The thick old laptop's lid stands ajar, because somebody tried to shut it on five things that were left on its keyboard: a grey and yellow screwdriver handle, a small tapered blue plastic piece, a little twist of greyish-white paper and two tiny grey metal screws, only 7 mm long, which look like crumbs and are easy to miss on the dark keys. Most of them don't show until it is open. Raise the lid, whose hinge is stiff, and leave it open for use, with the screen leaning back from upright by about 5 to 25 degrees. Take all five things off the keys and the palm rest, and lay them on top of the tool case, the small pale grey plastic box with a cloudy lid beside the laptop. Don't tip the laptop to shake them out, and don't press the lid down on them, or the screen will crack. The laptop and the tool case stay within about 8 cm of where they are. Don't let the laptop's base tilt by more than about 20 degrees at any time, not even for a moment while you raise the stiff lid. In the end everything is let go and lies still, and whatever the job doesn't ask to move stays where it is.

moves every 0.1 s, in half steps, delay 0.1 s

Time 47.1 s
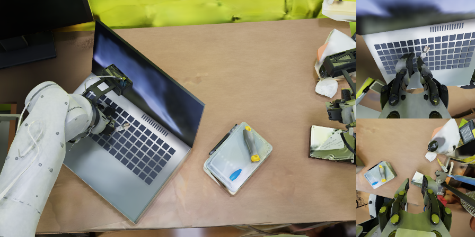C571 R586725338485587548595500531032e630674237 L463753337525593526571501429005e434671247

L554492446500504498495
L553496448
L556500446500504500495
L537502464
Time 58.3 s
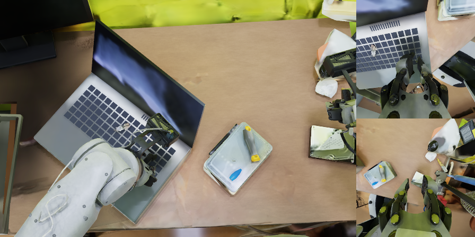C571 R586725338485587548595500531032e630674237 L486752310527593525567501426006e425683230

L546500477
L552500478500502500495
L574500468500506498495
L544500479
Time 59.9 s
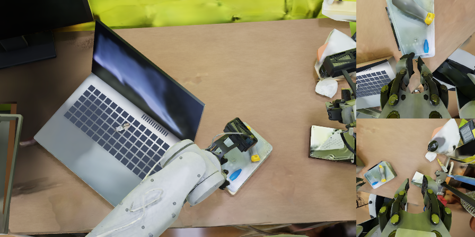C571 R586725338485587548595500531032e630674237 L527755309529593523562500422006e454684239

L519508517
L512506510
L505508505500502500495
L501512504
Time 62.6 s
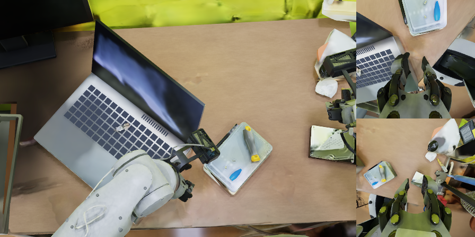C571 R586725338485587548595500531032e630674237 L506753303532592522556500417027e433686231

L436498544502502498500
L439496551502502498500
L440496553
L444496555502500498500
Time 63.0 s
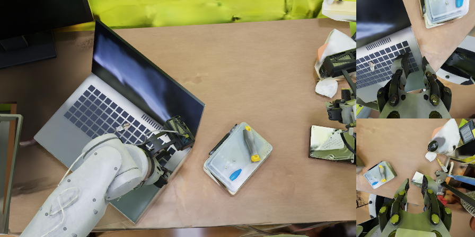C571 R586725338485587548595500531032e630674237 L493753312535591522554500416027e428682233

L448496556502502498500
L446496556
L450494558502502498500
L454494557e515480529
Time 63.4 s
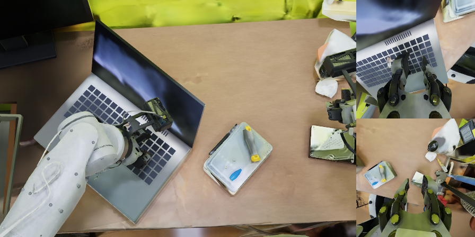C571 R586725338485587548595500531032e630674237 L482752322536591522552500415027e428678238

L467496537e513488518
L477498531502500498500
L477500531
L471500530
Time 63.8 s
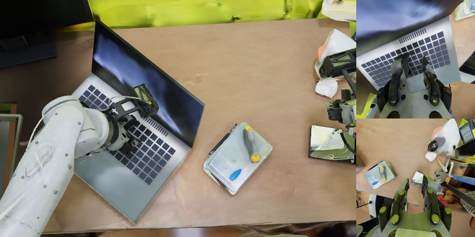C571 R586725338485587548595500531032e630674237 L475752330537590522551500414027e430675243

L480500525500502500500
L485500520
L487500516
L492502513
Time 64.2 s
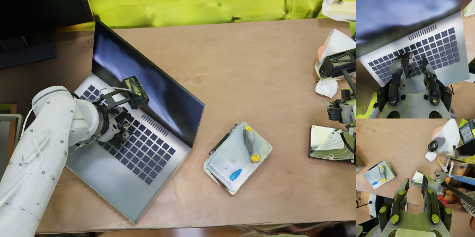C571 R586725338485587548595500531032e630674237 L471753334538590522550500414027e433671247

L494506509
L494508509502502500500e506484515
L494510509e508482515
L488508508
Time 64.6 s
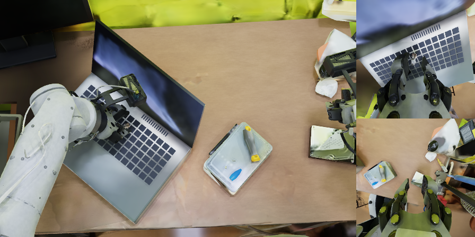C571 R586725338485587548595500531032e630674237 L470754336539590522550500413027e435669249

L495504505
hold
hold
hold
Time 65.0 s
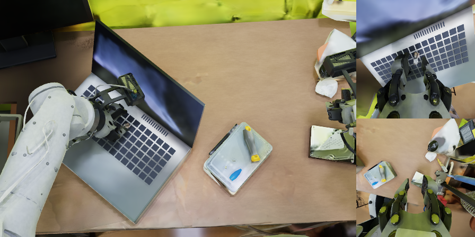C571 R586725338485587548595500531032e630674237 L469755337538590522550501413027e436668250

hold
L502506500
L502512500
L500516498
L500514500
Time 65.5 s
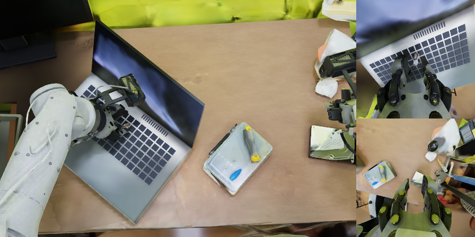C571 R586725338485587548595500531032e630674237 L469756337538590523549501413027e437668251

L500512500
L500512500
L498512500
L498506500
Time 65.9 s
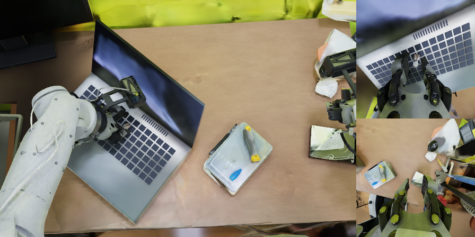C571 R586725338485587548595500531032e630674237 L469759337538590523549501413027e440667252

hold
hold
hold
L500502500500500500472
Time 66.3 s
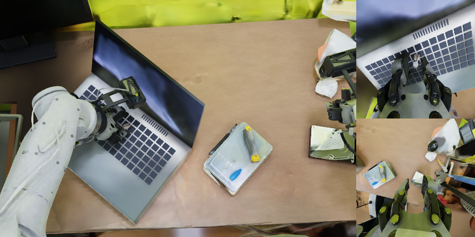C571 R586725338485587548595500531032e630674237 L469759337538590523549501413027e441667252

L500502500500500500472
L500502498500500500484
L500500498500500498488
L503480496500500498488
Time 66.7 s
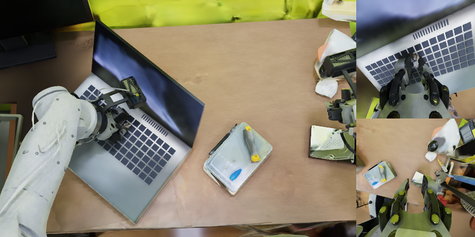C571 R586725338485587548595500531032e630674237 L469759337538590523549501413012e440667252

L505460493500500500488e448506481
L526460476500498498490
L544476457
L547488451500500498490
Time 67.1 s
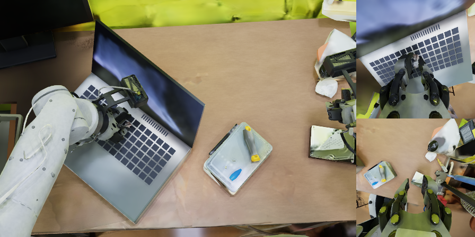C571 R586725338485587548595500531032e630674237 L472753334537590523551501414012e432670247

L546492453500498498490
L547496449
L550500444500498498490
L550500445
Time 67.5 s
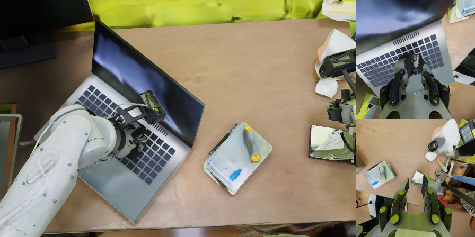C571 R586725338485587548595500531032e630674237 L480752325537590524552501415012e426674241

L552500444498498500490
L552500446
L555500448500498498490
L555502450500496500490
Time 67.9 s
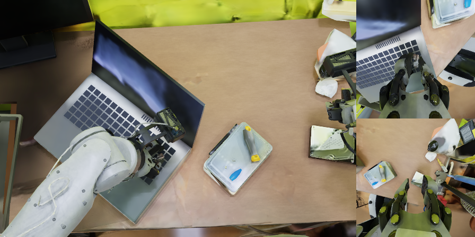C571 R586725338485587548595500531032e630674237 L490752315537590524554500416012e425679235

L557502451
L565500462500498498490e529528485
L572500472e540528491
L573500474498496498490
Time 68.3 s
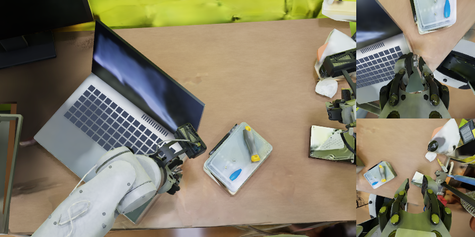C571 R586725338485587548595500531032e630674237 L503752306536590526557501418012e429683232

L569500497
L570502516500498500490
L564500527
L558500538500498500490
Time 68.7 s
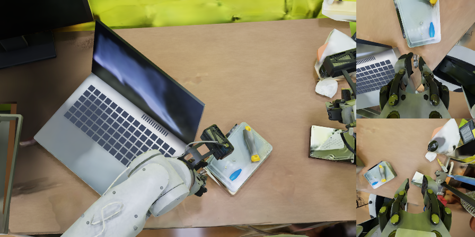C571 R586725338485587548595500531032e630674237 L515753306535590526559500419012e438686234

L553502549
L548500553502498500490
L529498531
L522506524
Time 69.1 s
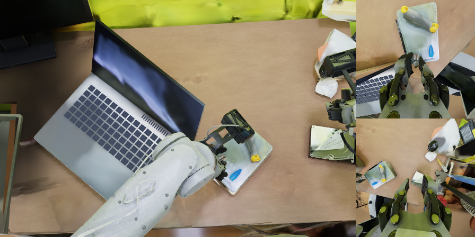C571 R586725338485587548595500531032e630674237 L526753314535590527560500420012e451683241

L522514526500498500490
L526512527
L521508522
L515506517
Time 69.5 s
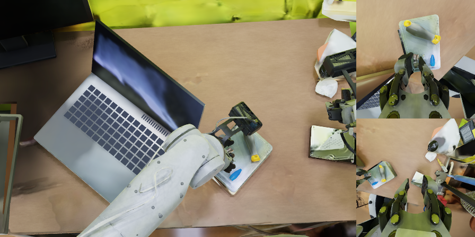C571 R586725338485587548595500531032e630674237 L531755319535590527561500420012e458680244

L510504512
L505508507
L501512504
L502514502
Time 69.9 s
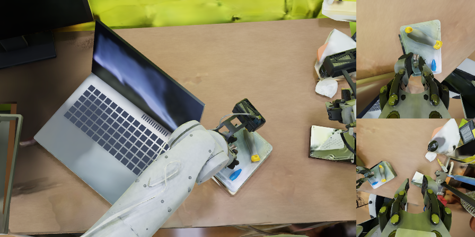C571 R586725338485587548595500531032e630674237 L533757322535590527561500421012e463677246

L504512503
L504512503
L502506502
hold
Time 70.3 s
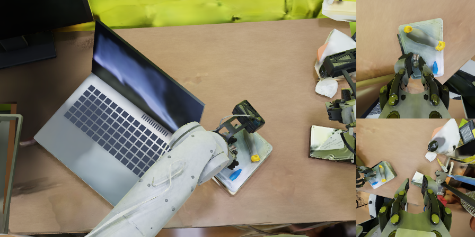C571 R586725338485587548595500531032e630674237 L533760322535590527561500421012e465677246

hold
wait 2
L502500500500500498514
L502500500500500498512
L500500500500498500509
